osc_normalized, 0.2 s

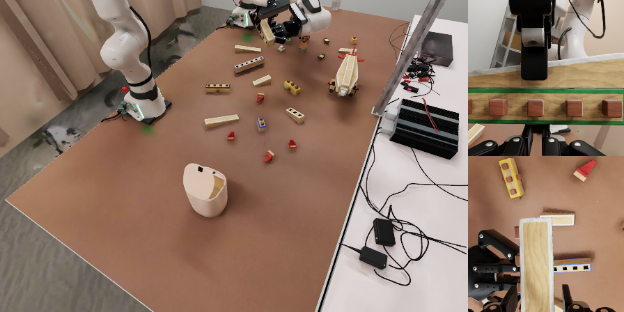R 394 -105 328, -15 32 -93, -63 -76 -16, 49. L 386 -82 271, -59 -81 1, -76 56 32, 14. Camera 861 -1146 848, -33 52 -78, 87 50 -3

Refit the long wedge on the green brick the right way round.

[0.002, -0.001, 0.001, 0.000, 0.000, 0.000, -0.12, 0.000, 0.000, 0.000, 0.000, 0.000, 0.000, 1.00]
